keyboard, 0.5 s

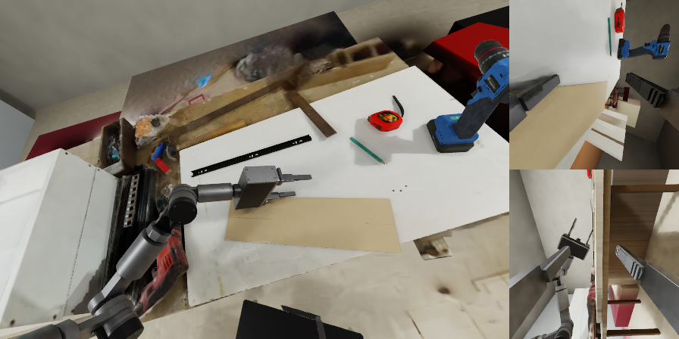R 11 579 -82, -10 0 99, -1 100 0, 65. L 0 533 239, 86 47 20, 47 -88 7, 92. Camera 606, -20 85 49, 97 23 0

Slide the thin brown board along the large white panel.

R> x1 L> a3 s14
